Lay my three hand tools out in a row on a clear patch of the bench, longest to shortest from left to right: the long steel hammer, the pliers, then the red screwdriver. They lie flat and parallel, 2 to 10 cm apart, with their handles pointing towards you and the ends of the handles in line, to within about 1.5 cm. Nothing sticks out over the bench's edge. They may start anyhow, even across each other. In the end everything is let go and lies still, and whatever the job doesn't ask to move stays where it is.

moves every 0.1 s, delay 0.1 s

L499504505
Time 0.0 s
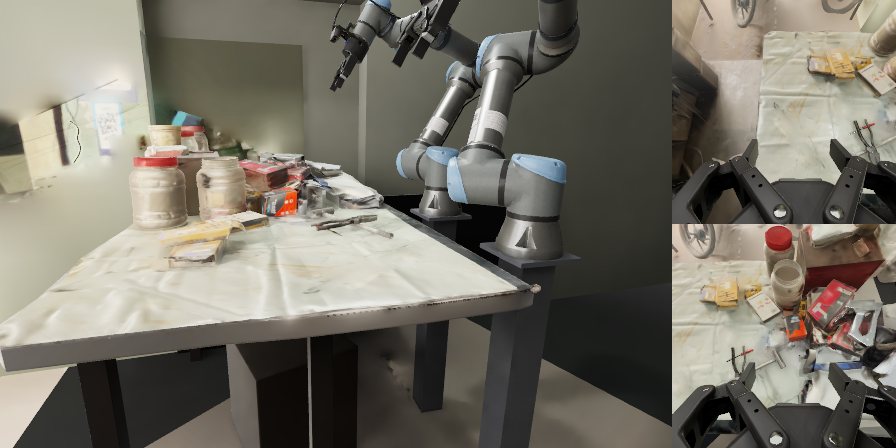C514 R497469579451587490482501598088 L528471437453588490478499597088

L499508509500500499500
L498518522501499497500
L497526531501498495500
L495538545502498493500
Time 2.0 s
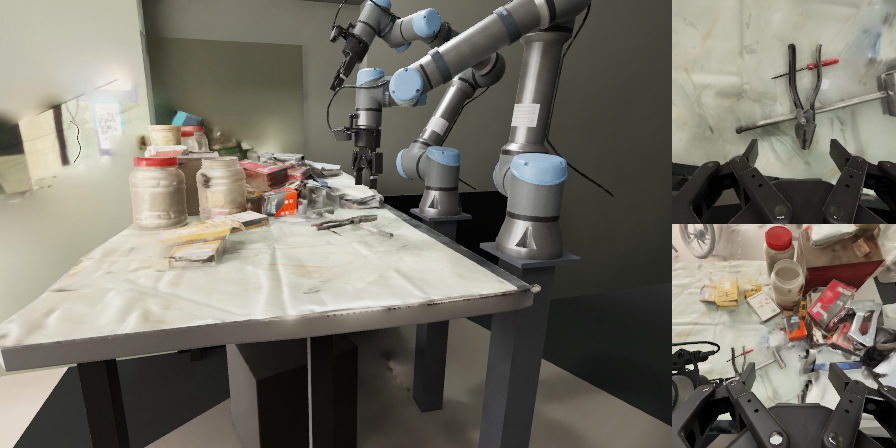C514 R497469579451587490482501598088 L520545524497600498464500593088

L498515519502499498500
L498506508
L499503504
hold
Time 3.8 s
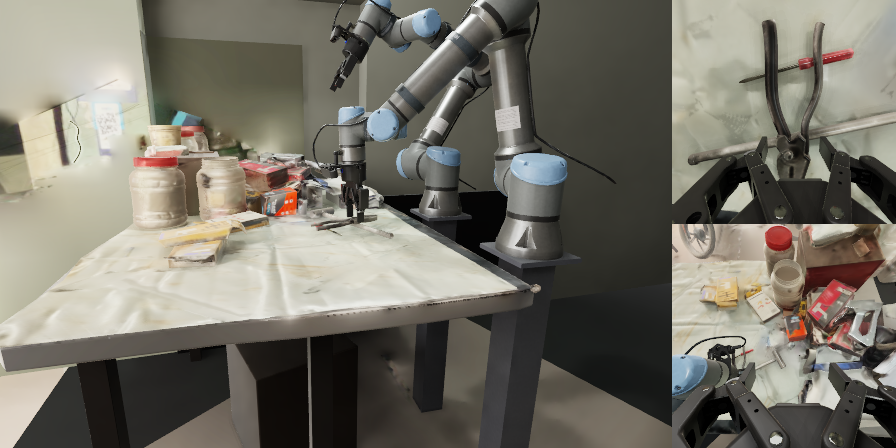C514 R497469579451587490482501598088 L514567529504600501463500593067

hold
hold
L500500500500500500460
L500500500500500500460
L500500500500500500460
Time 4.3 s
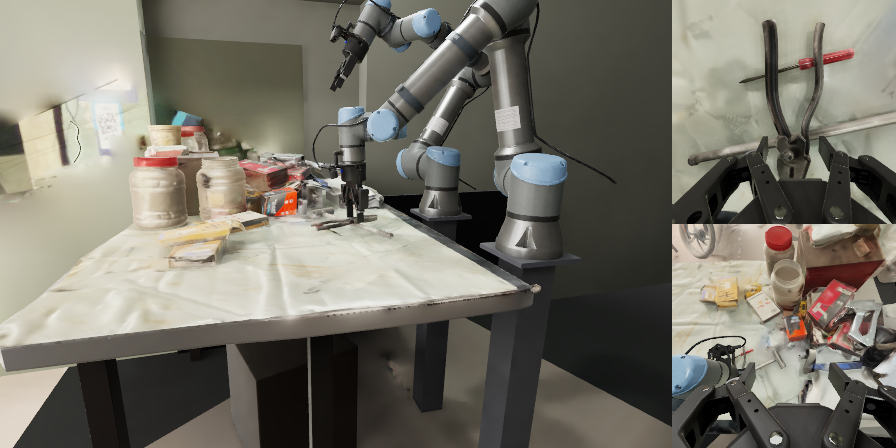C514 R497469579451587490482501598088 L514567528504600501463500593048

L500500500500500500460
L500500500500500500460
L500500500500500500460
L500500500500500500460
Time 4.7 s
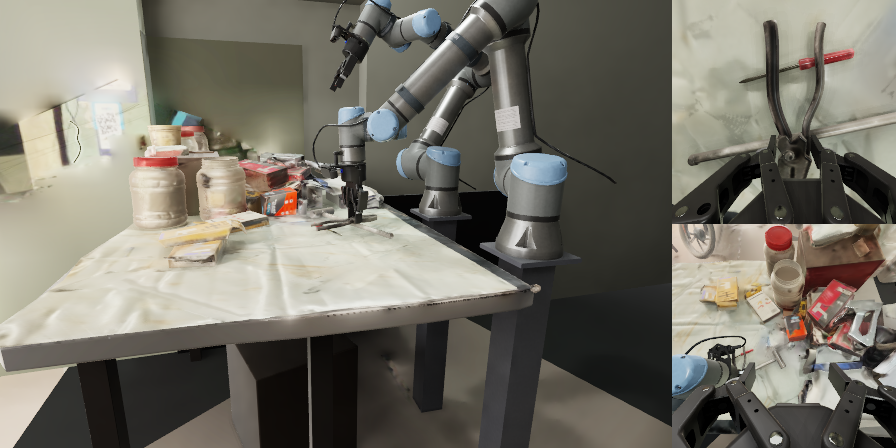C514 R497469579451587490482501598088 L514567528504600501463500593045

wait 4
L500493500
L500486500
L499472500500499500490
L498463500500498501490
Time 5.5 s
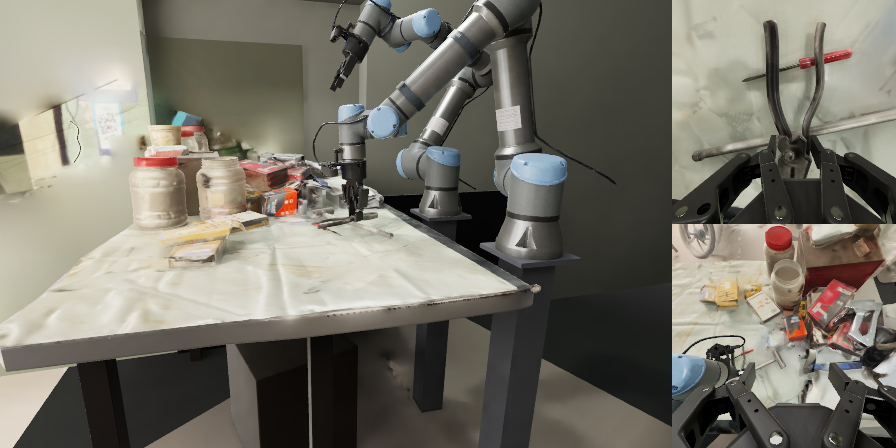C514 R497469579451587490482501598088 L514563528505600501463501593045

L496469495500490501490
L495481491500482501490
L492493483500468501490
L490495479500460501490
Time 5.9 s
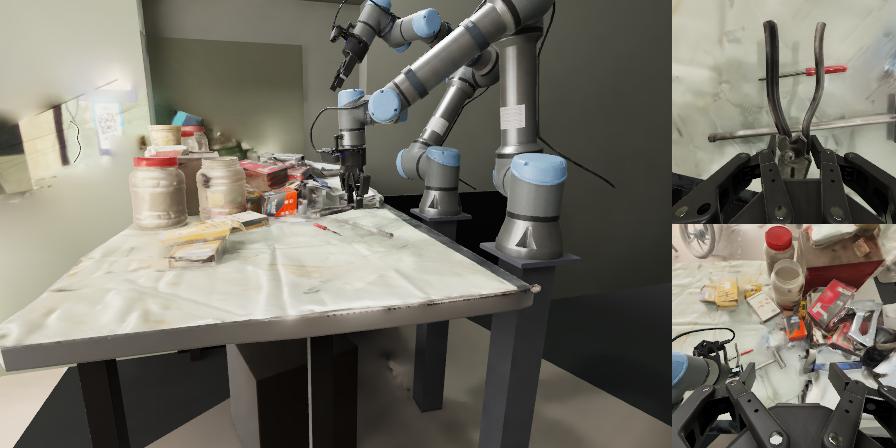C514 R497469579451587490482501598088 L513556526504600502448501586045

L489498473500451501490
L489499472500447501490
L488499471499444501490
L488499471499445500490
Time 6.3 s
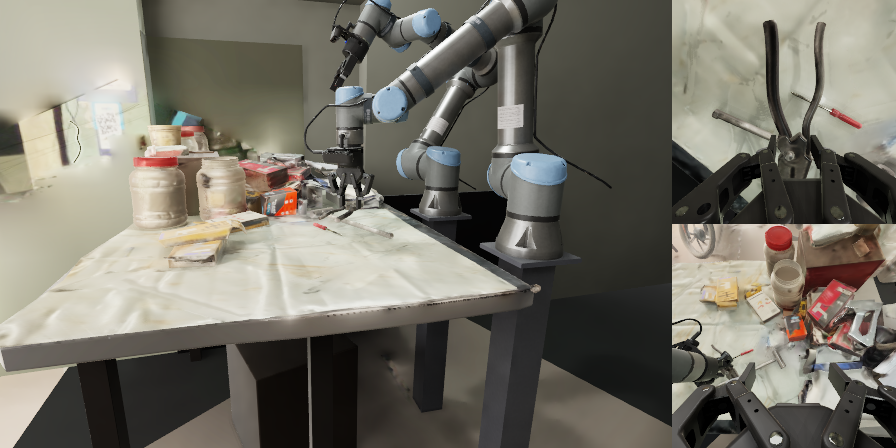C514 R497469579451587490482501598088 L509555516501600503405500531045

L488498470499445500490
L489498470499445500490
L488498470499445500490
L488499470499445500490
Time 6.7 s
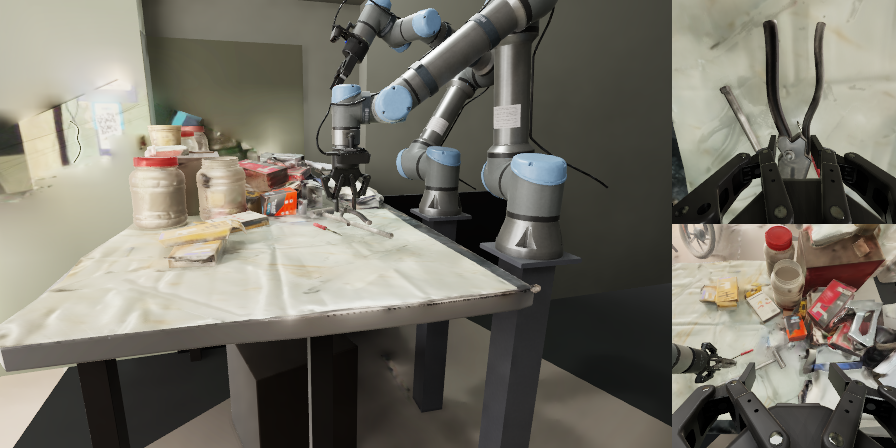C514 R497469579451587490482501598088 L504555505500600502408501462045

L487499470499445500490
L488499470499445500490
L487499470499445500490
L488499470500444500490
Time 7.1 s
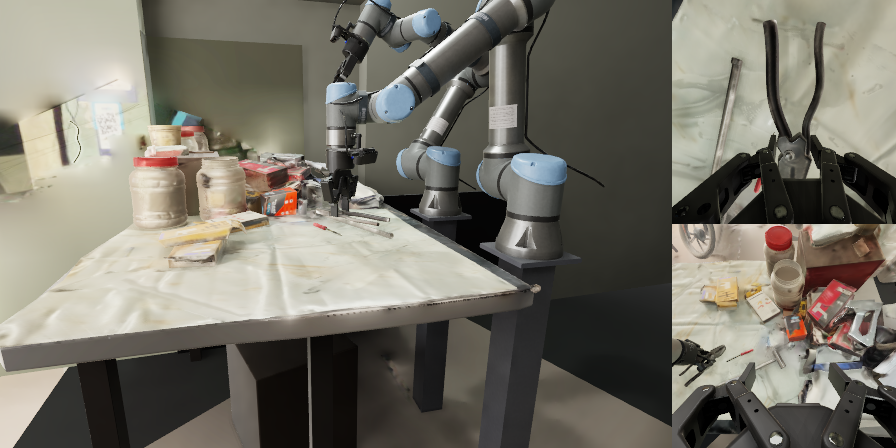C514 R497469579451587490482501598088 L500555494499600501455500411045

L487498470500445500490
L488498470500446500490
L489501475500454499490
L491505479500461499490
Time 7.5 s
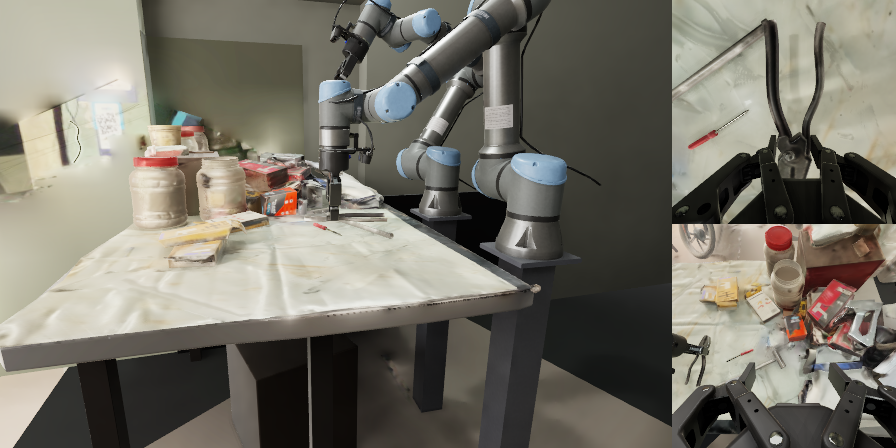C514 R497469579451587490482501598088 L496555483500600500521500402045

L494516486500474500490
L496526491500483500490
L499527496500493500490
L499521498500497500490
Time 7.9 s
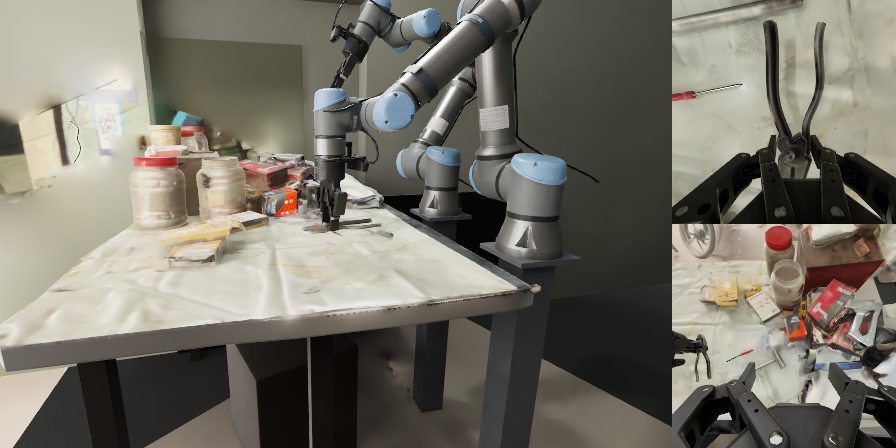C514 R497469579451587490482501598088 L494562480500600500544500410045

L499509500
L500504500
hold
hold
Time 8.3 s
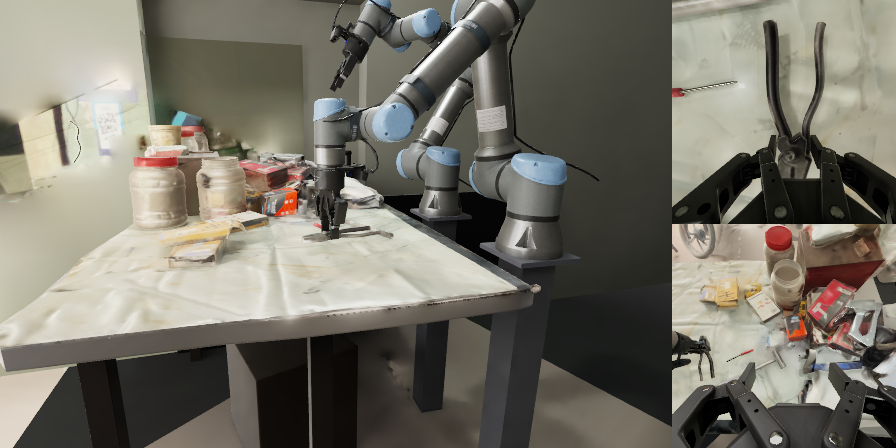C514 R497469579451587490482501598088 L494566479500600500546500411045

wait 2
L499501500
L498503501
L499508501
L500513501
L501513501
L500511501
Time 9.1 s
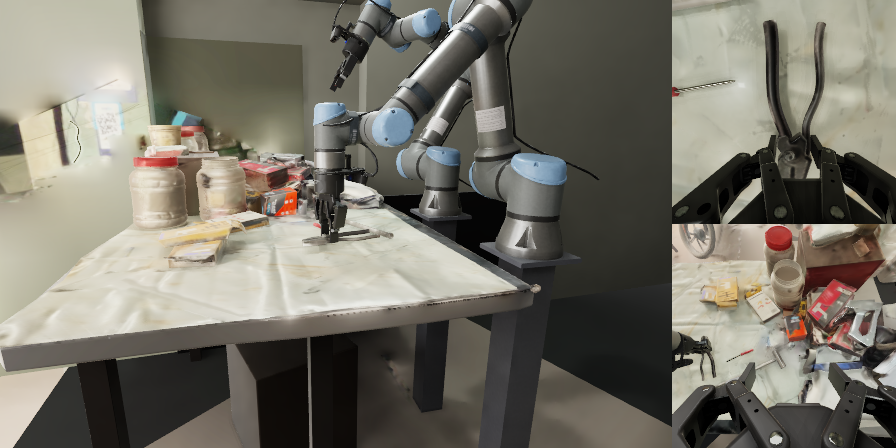C514 R497469579451587490482501598088 L494569480500600500546500411045

L500507501
L500505500
L501502500
hold
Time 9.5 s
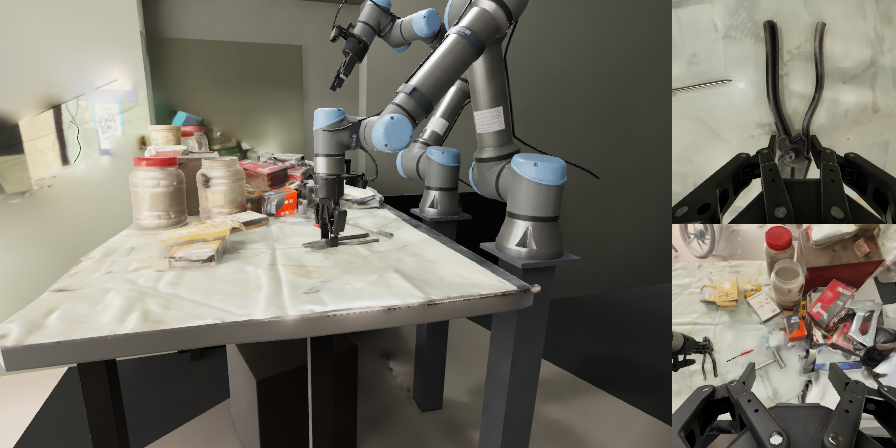C514 R497469579451587490482501598088 L494571480500600500546500411045

hold
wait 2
L500500500500500500526
L500500500500500500526
L500500500500500500526
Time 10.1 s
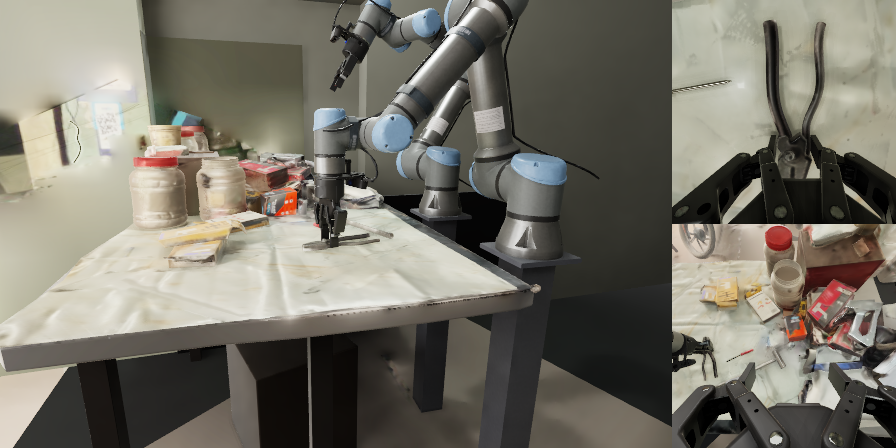C514 R497469579451587490482501598088 L494571480500600500546500411049

L500500500500500500518
L500494500500500500505
L500487500
L500470501
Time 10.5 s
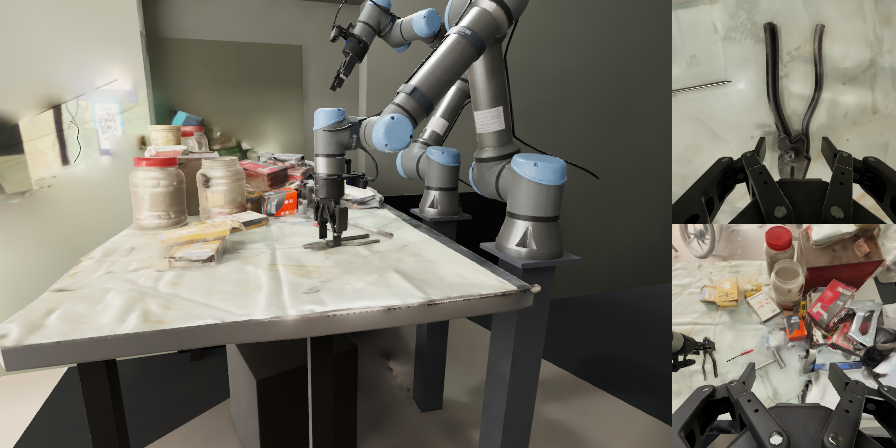C514 R497469579451587490482501598088 L494570480500600500546500411071

L499457501500501500500
L497455510500509500500
L496463518500516500500
L494479534500530500500
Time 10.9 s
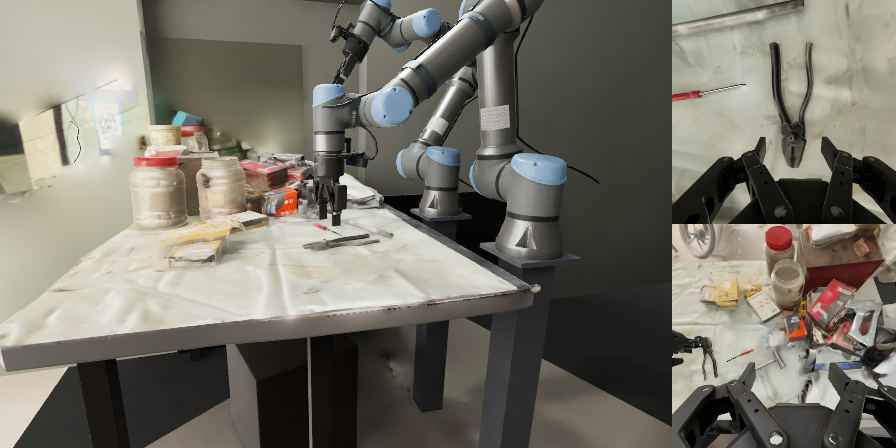C514 R497469579451587490482501598088 L494555483500600500537500407071

L492489543500538500500
L490497556500549500500
L490499561500553500500
L490500564500556500500
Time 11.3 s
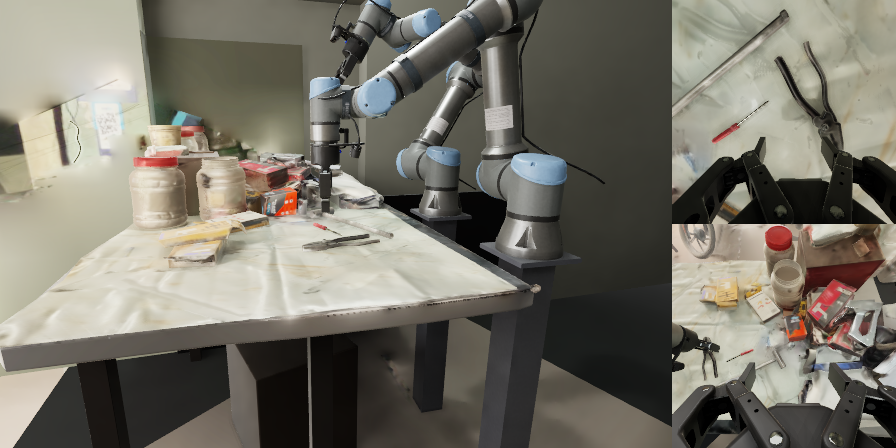C514 R497469579451587490482501598088 L491552498500600500490500400071

L490500563500555500500
L491500554500547500500
L493500546500541500500
L495501530500527500500
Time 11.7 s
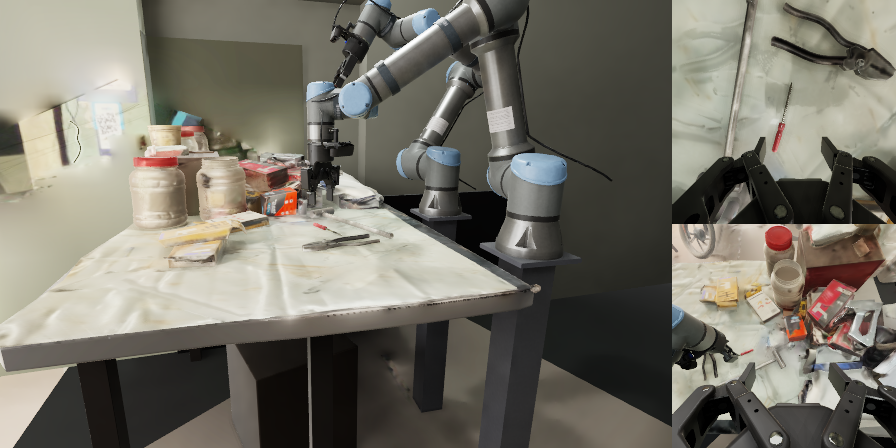C514 R497469579451587490482501598088 L488552520500600500431500427071

L497500521500518500500
L498500509500507500500
L500500504500503500500
hold
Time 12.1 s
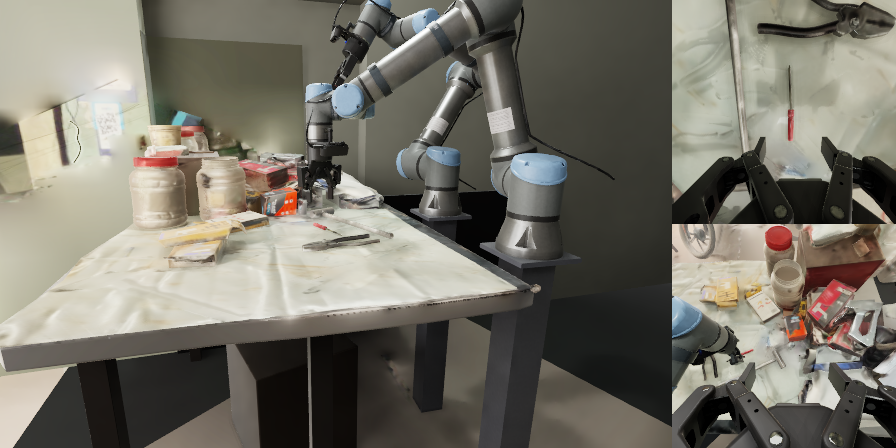C514 R497469579451587490482501598088 L487552527500600500417500444071

hold
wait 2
L500507500500500500466
L500514500500500500466
L500531500500500500468
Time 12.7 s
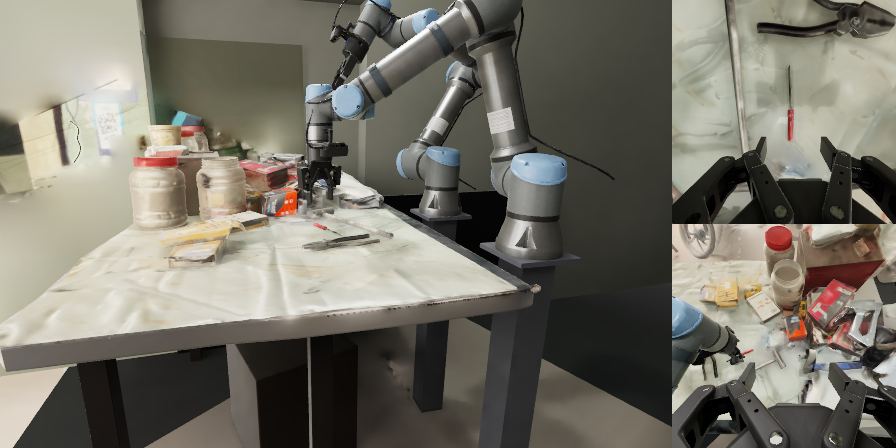C514 R497469579451587490482501598088 L487553527500600500417500444060

L500543500500500500485
L500545500
L501537500
L501521500
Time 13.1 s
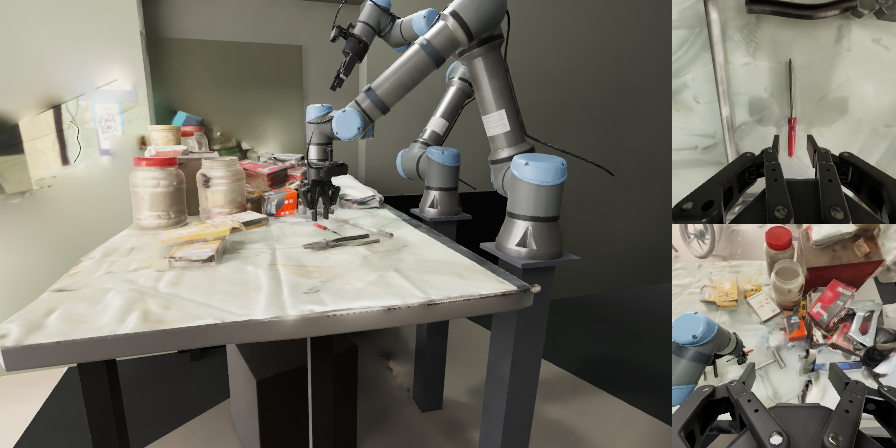C514 R497469579451587490482501598088 L487567527500600500417500444037

L501512500
L500503500
L500502500
hold
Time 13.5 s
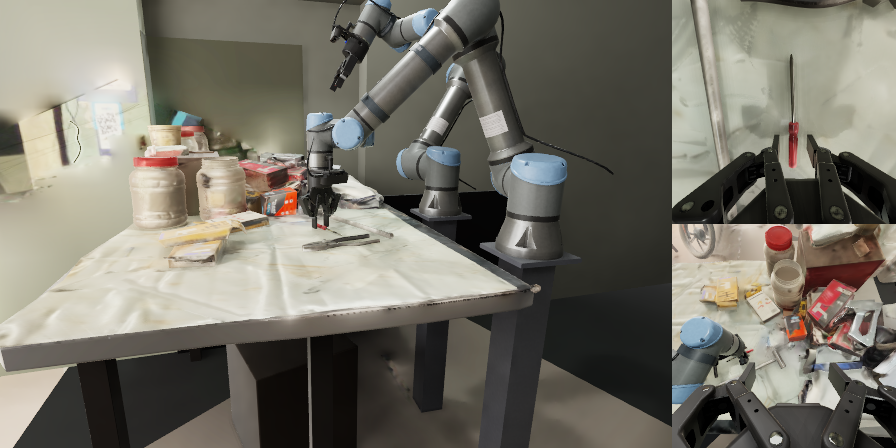C514 R497469579451587490482501598088 L487571527500600500417500444037

hold
L500501500500500500464
L500501500500500500464
L500501500500500500466
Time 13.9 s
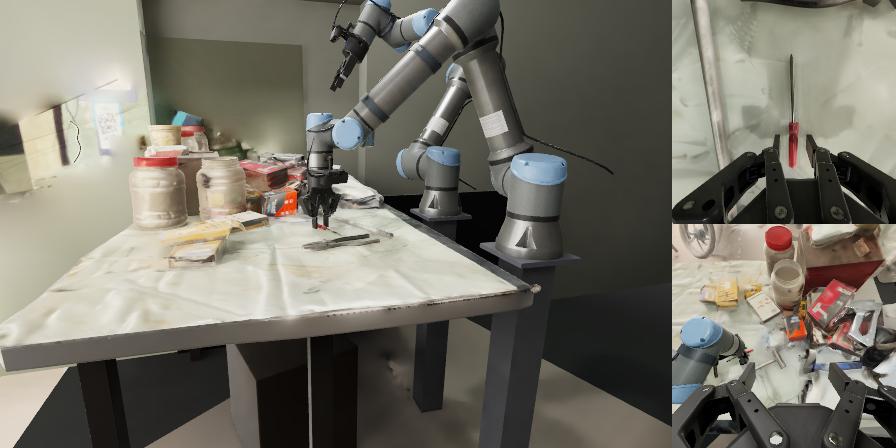C514 R497469579451587490482501598088 L487571527500600500417500444018

L500500500500500500482
L500500500500500500489
L500500500500500500489
L500500500500500500489
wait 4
L500493500
L500485500
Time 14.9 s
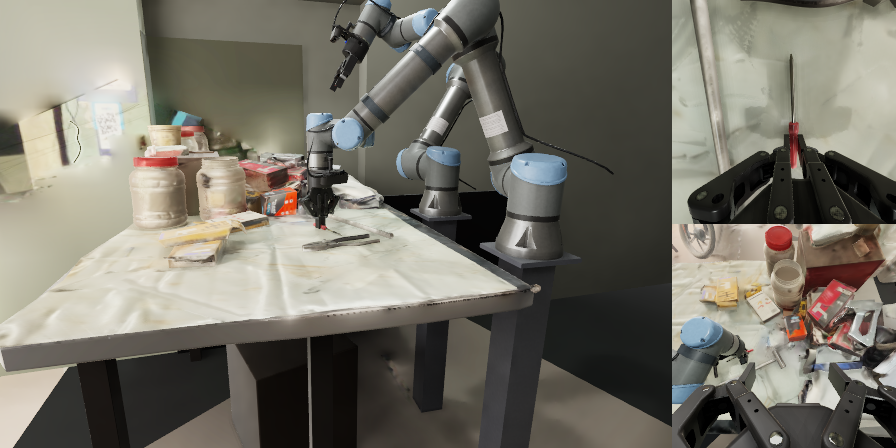C514 R497469579451587490482501598088 L487571527500600500417500444012

L500470499500502500490
L500462499500503500490
L504469496500513500490
L507483493500522501490
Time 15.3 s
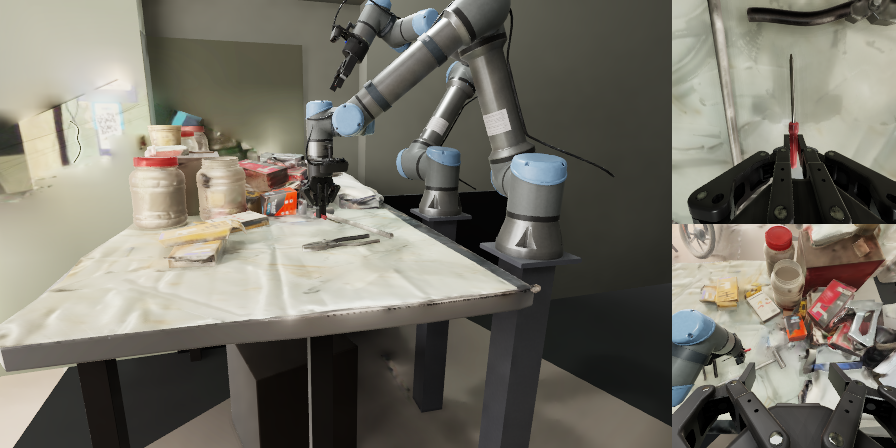C514 R497469579451587490482501598088 L488562527501600500415501447012

L513494488500538501490
L517497485500548501490
L521498482500557500490
L522499482500559500490
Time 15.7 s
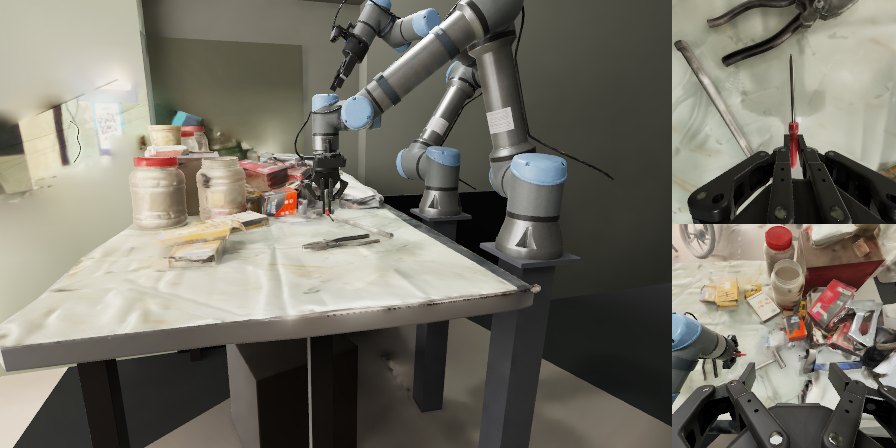C514 R497469579451587490482501598088 L493559522500600500400500493012

L522499481500560500490
L522499481500561501490
L519498483500554501490
L516498486500546501490
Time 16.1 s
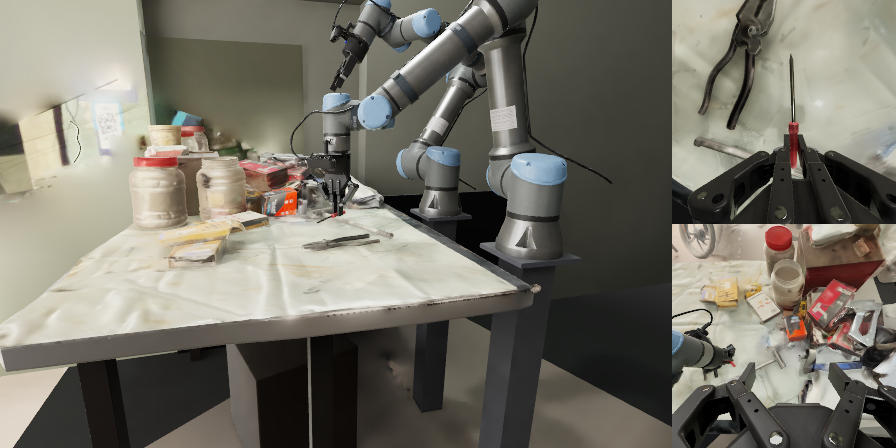C514 R497469579451587490482501598088 L501559515500600500424500564012

L511505490500531500490
L507513493500521500490
L503518497500509500490
L501518499500503500490
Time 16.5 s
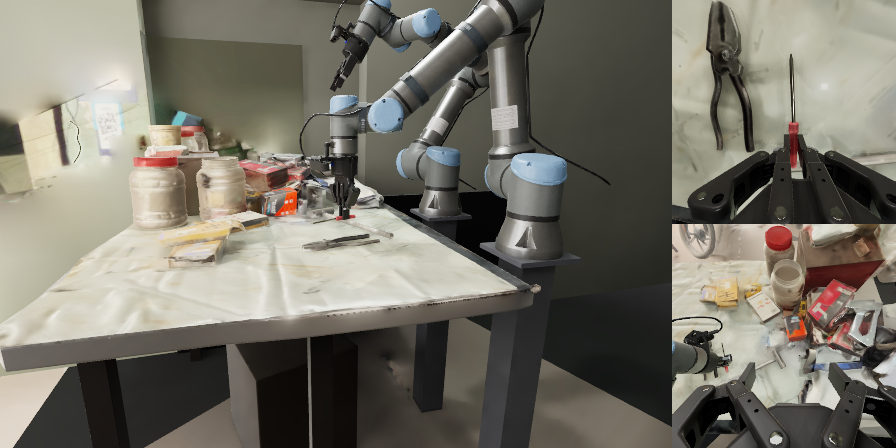C514 R497469579451587490482501598088 L505563512500600500455500589012

L500511500
L500505500
hold
hold
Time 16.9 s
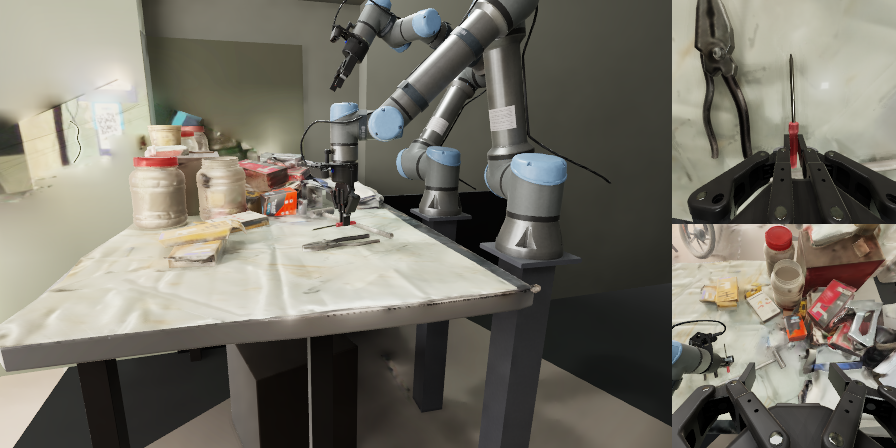C514 R497469579451587490482501598088 L505566512500600500455500589012

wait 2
L500503500
L500506500
L500511500
L500513500
L500511500
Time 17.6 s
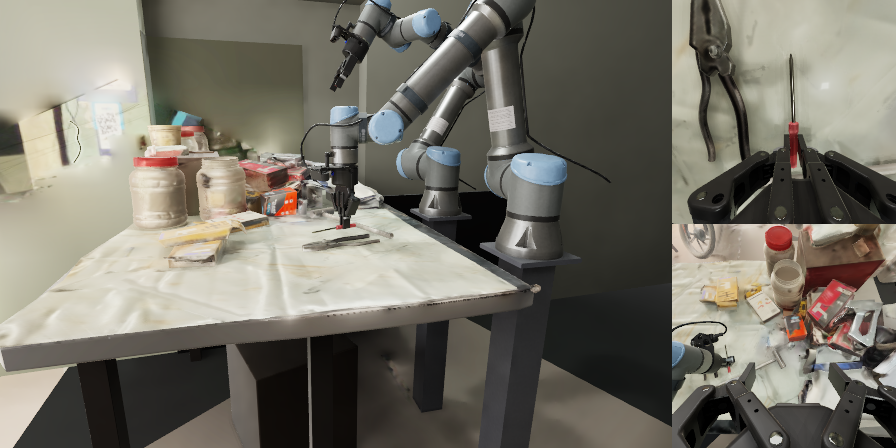C514 R497469579451587490482501598088 L505569512500600500455500589012

L500506500
L500502500
hold
hold
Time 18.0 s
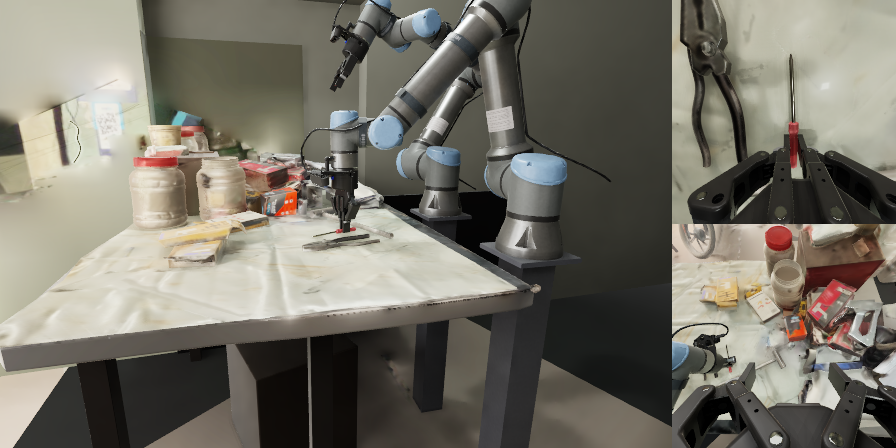C514 R497469579451587490482501598088 L505571512500600500455500589012

hold
L500500500500500500540
L500500500500500500540
L500500500500500500540
L500500500500500500540
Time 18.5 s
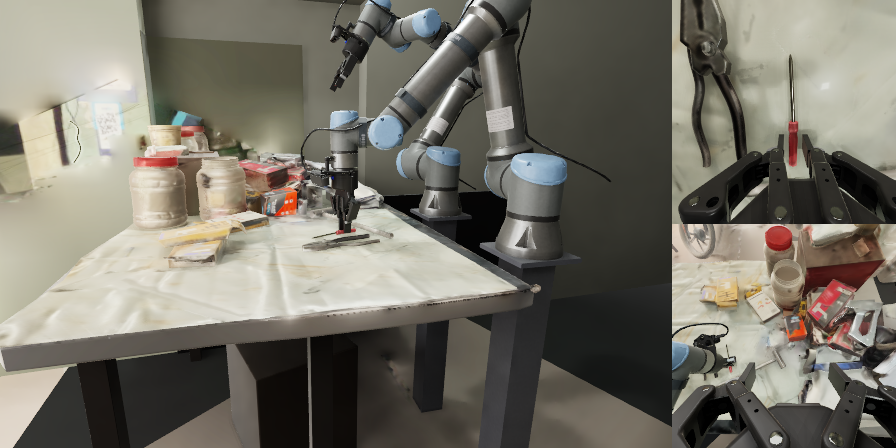C514 R497469579451587490482501598088 L505571512500600500455500589031

L500493500500500500533
L500487500500500500520
L500469500500501500507
L499457501
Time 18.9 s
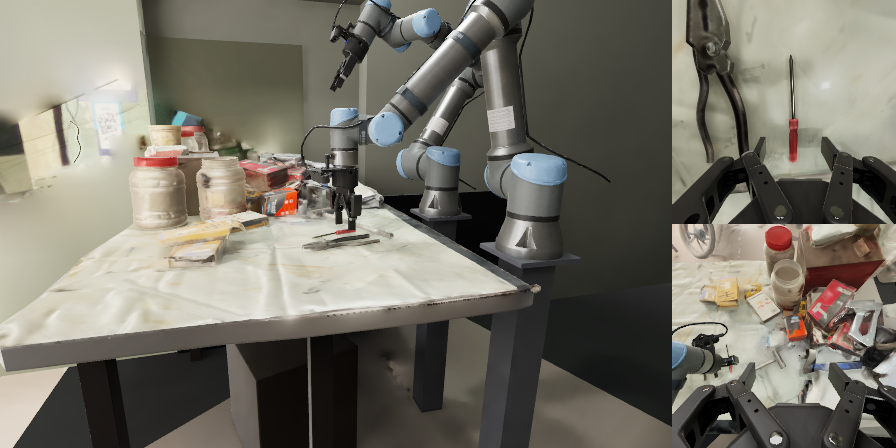C514 R497469579451587490482501598088 L506568512501600500455500589071

L497454507500509501500
L496461514500516501500
L495477527500530501500
L494487534500538500500
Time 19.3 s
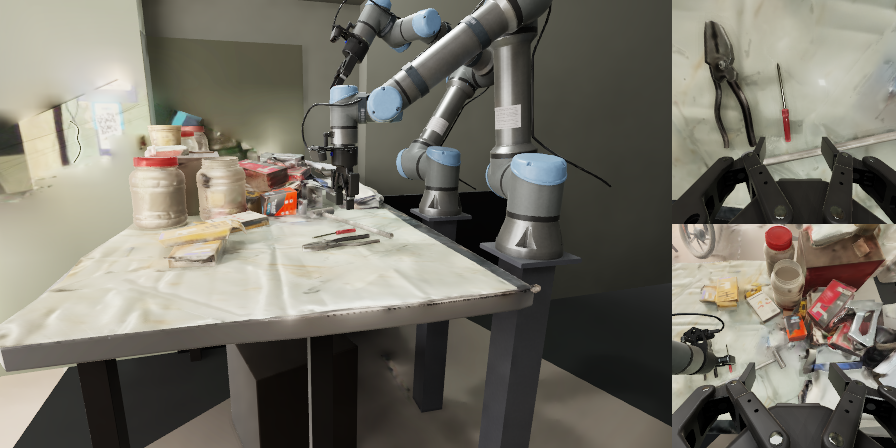C514 R497469579451587490482501598088 L505552516500600500472500596071

L493497544500549500500
L493498548500553500500
L493500551500555500500
L493499550500554500500
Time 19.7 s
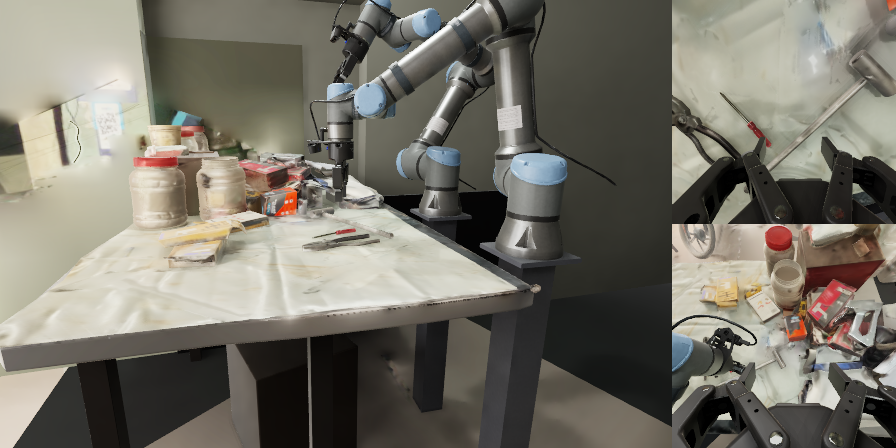C514 R497469579451587490482501598088 L503552531500600500528500596071

L493500543500547500500
L494499537500541500500
L496500524500527500500
L498499517500518500500
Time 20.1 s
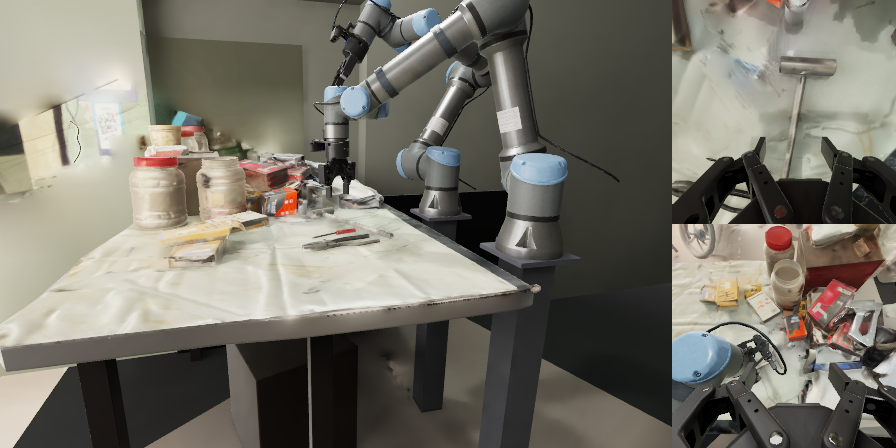C514 R497469579451587490482501598088 L501552546500600500576500565071

L499500507500507500500
L499499504500503500500
hold
hold
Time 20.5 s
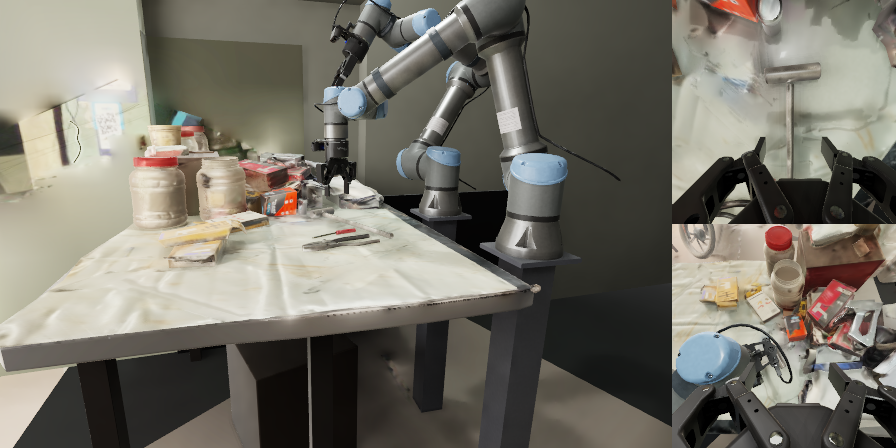C514 R497469579451587490482501598088 L500552549501600500582500557071

hold
L500506500500500500475
L500513499500500500475
L500531499500500500476
L500543499500500500493
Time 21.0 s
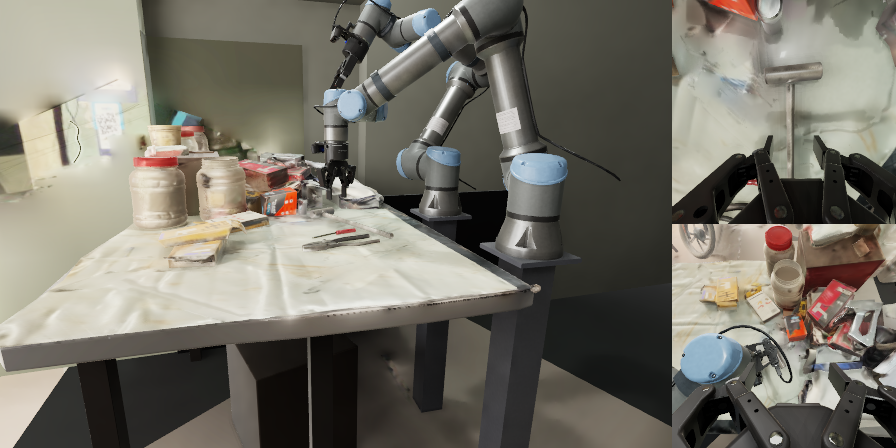C514 R497469579451587490482501598088 L500555549500600500582500557049

L500544500
L501536500
L501521500
L501512499
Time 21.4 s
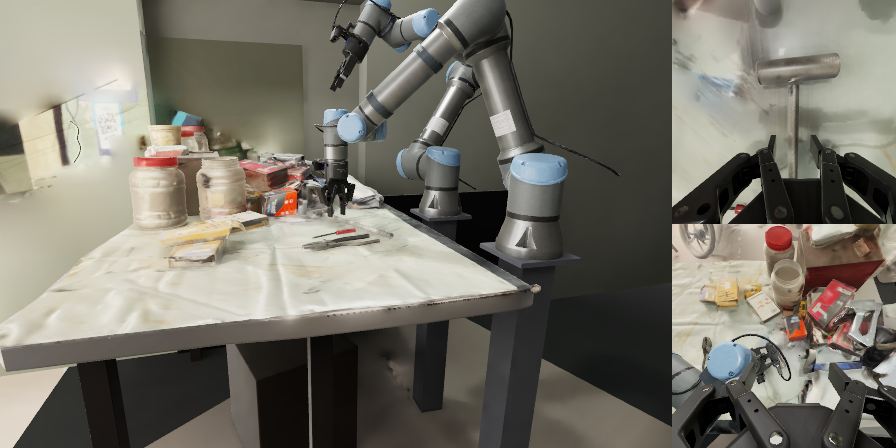C514 R497469579451587490482501598088 L500569549500600500582500557045

L500503500
hold
hold
hold
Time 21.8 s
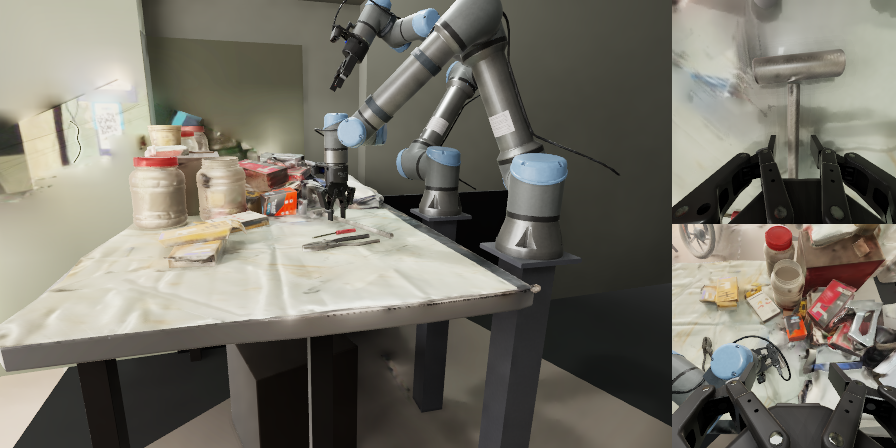C514 R497469579451587490482501598088 L500571549500600500582500557045

hold
L500500500500500500460
L500500500500500500460
L500500500500500500460
L500500500500500500474
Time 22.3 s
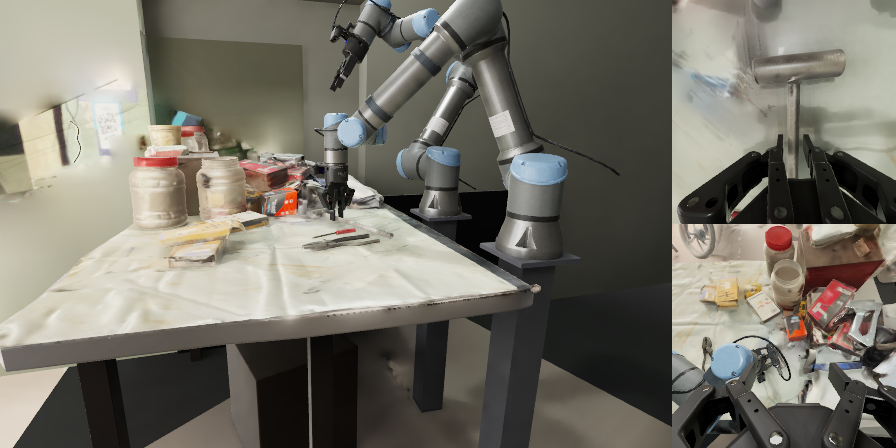C514 R497469579451587490482501598088 L500571549500600500582500557015

L500500500500500500486
L500500500500500500486
L500500500500500500486
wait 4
L500493500
L500486500
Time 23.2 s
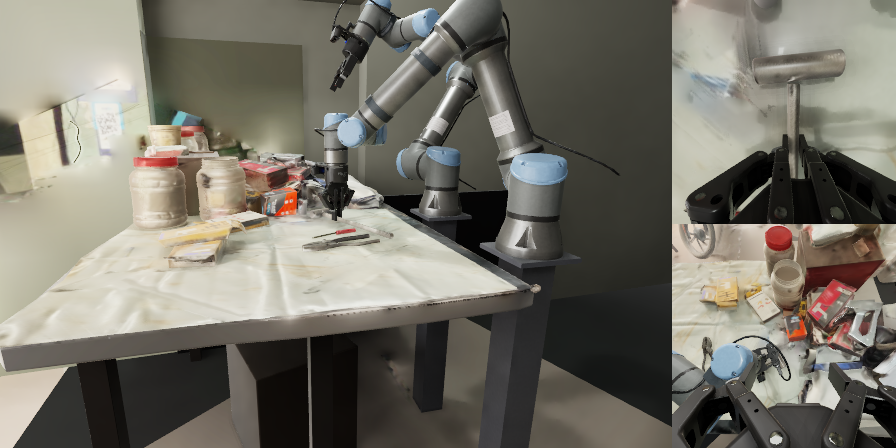C514 R497469579451587490482501598088 L500571548501600500582500557015

L500468500
L499456500
L497458495500498501490
L497470490500496501490
